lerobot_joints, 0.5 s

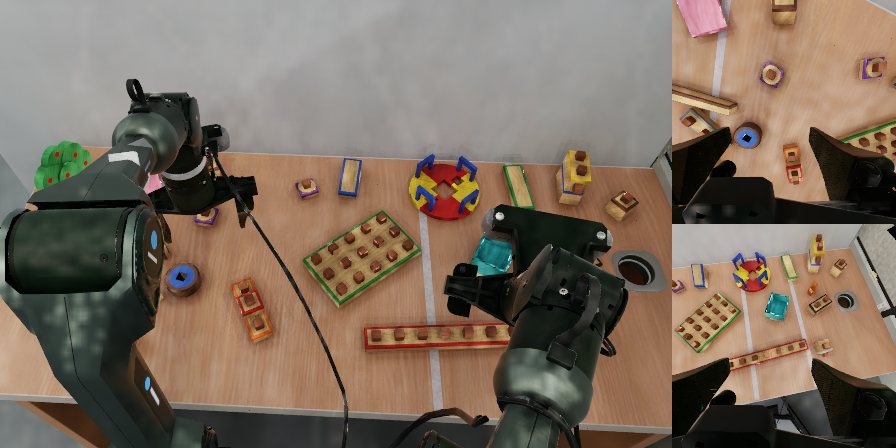R joints -27 50 -39 6 59 -18, 186 -217 158, 44 -8 -89, -18 -98 0, 100. L joints 4 99 -67 1 61 -13, 325 186 82, 5 2 -100, 31 -95 0, 99. Camera -112 -31 712, 58 3 -81, 6 -100 0
{"right_j1.pos": -26.8, "right_j2.pos": 50.1, "right_j3.pos": -38.9, "right_j4.pos": 6.3, "right_j5.pos": 58.6, "right_j6.pos": -17.7, "right_grip.pos": 100, "left_j1.pos": 3.8, "left_j2.pos": 99.0, "left_j3.pos": -67.2, "left_j4.pos": 0.5, "left_j5.pos": 60.9, "left_j6.pos": -13.4, "left_grip.pos": 99}

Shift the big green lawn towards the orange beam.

{"right_j1.pos": -26.8, "right_j2.pos": 50.1, "right_j3.pos": -38.9, "right_j4.pos": 6.3, "right_j5.pos": 58.6, "right_j6.pos": -17.7, "right_grip.pos": 100, "left_j1.pos": -9.0, "left_j2.pos": 102.6, "left_j3.pos": -72.5, "left_j4.pos": 0.8, "left_j5.pos": 62.7, "left_j6.pos": -2.7, "left_grip.pos": 100}
